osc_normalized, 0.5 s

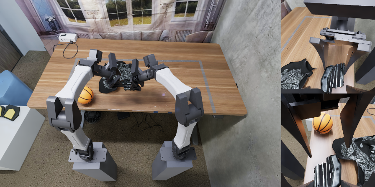R 360 11 159, 8 84 -54, 100 -6 5, 53. L 366 77 199, 20 -82 -53, -98 -19 -8, 74. Camera -187 -11 887, 56 -3 -83, -2 -100 3

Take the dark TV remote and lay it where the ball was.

[-0.005, -0.307, -0.039, 0.018, -0.030, -0.169, -0.08, -0.048, 0.115, -0.046, -0.015, 0.041, 0.375, -1.00]
